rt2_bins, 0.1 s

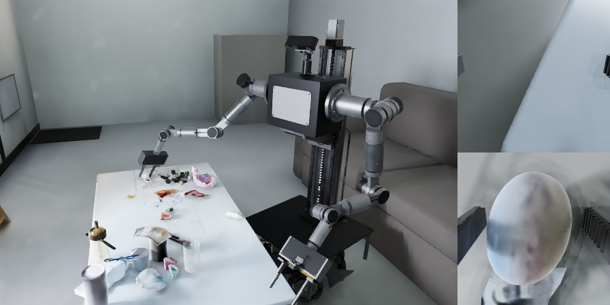R 511 -814 24, 26 -41 -87, -97 -6 -25, 61. L 585 382 33, 73 -1 -69, 2 -100 4, 92. Base. Camera 1290 990 862, -58 -74 -34, -79 62 0

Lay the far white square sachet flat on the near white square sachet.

0 128 127 129 128 128 128 83 128 128 128 128 128 128 0 128 128 128
